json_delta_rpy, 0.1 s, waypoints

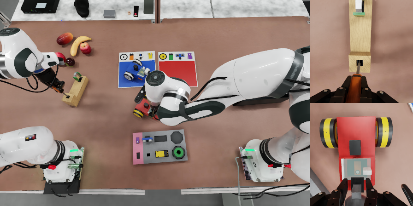R 225 21 87, 0 0 -100, 88 -48 0, 36. L 319 549 167, -16 5 -99, -25 -97 -1, 21. Camera -56 18 936, 36 1 -93, 0 -100 -2

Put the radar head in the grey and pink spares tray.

{"right": {"position": {"x": -0.5, "y": -1.4, "z": 0.1}, "rotation": {"roll": 0.0, "pitch": -0.4, "yaw": -0.6}, "grip": 0.40}, "left": {"position": {"x": -1.2, "y": -0.3, "z": -0.2}, "rotation": {"roll": 0.2, "pitch": 0.3, "yaw": -0.2}, "grip": 0.00}}
